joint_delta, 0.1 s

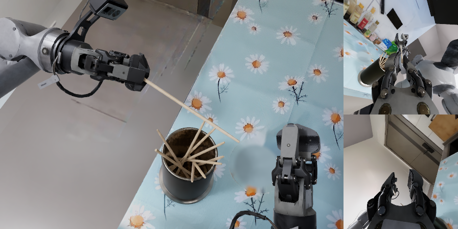R joints -81 -89 78 -128 -27 6 17, 472 -86 316, 83 39 40, 53 -35 -77, 35. L joints 17 -34 -20 -75 -73 -43 -66, 472 163 291, 5 -99 16, -59 10 80, 4. Camera 229 -10 757, 39 19 -90, 43 -90 0

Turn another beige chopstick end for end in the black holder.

R498498492502493498494501 L563473485499470512534496
